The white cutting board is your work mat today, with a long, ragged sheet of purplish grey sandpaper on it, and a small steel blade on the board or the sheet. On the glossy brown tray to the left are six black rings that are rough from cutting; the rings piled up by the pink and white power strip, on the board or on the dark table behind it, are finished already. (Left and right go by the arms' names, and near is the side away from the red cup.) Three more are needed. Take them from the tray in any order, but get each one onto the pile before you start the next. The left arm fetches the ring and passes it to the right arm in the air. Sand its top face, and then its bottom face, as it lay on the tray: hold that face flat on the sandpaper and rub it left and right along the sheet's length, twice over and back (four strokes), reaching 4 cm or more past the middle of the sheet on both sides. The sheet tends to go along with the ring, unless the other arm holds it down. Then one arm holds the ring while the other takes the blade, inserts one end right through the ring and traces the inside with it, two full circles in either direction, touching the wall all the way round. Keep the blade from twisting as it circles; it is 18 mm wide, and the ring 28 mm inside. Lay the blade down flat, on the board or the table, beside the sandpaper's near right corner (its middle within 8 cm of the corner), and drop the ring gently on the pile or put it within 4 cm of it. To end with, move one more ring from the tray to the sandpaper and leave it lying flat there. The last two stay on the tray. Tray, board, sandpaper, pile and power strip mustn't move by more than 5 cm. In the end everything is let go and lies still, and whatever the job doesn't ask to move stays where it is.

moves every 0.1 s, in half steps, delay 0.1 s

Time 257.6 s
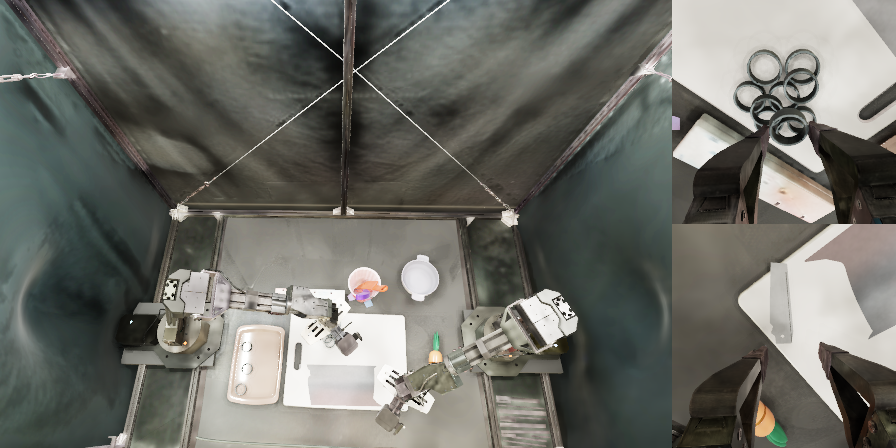C564 R550792266500600500419500559046 L496794306502600502431502428030

R545450499 L487536499
R548450499 L487528499
R549450501 L487522499
R547454502 L487518499501500504514
R544456501 L487518499501500504512
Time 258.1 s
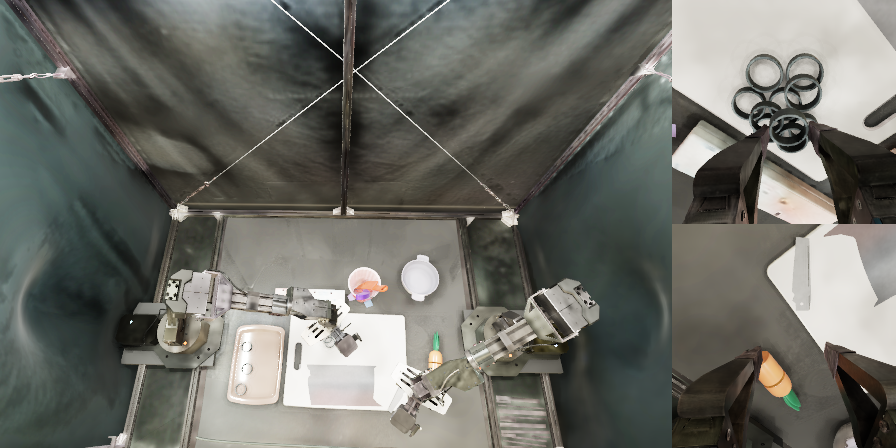C564 R558779266500600500420500559052 L496797306502600502431503428031

R537470502501498497500 L487518499501500504509
R528482503 L490516499
R518494502 L492502498
R513504501 L494484499
R510510501 L488460496499498503500
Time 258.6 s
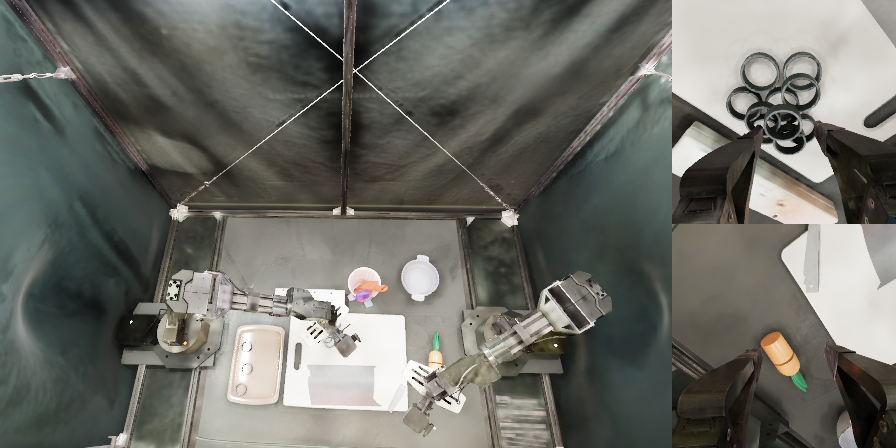C564 R562771266499600499419500559052 L496798306501600502431502427041

R509510499 L488436493
R509510499 L471436481499492496500
R509510499 L454448471501488494500
R506510498 L448468470501488497500
R504508499 L442484467499490498500
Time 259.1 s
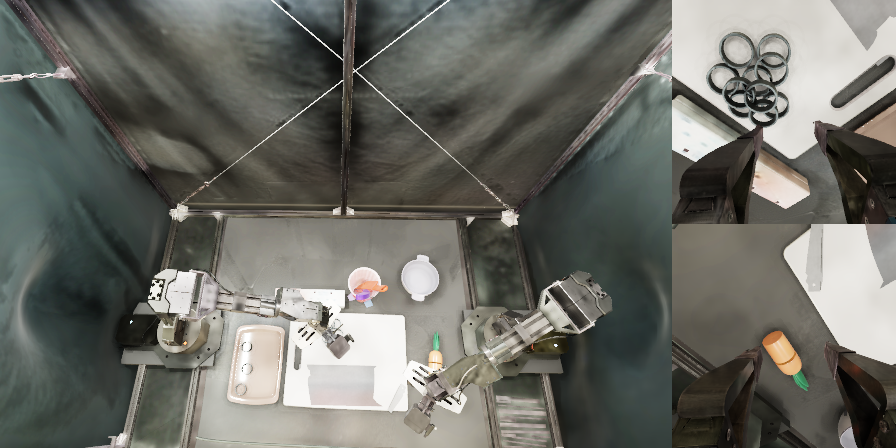C564 R563772266500600500419500559052 L488789302499600502435501424041

R503506501 L436490466499490498500
L428492461501488497500
L451494473501492497500
L451498473501494497512
L441504472499492498512
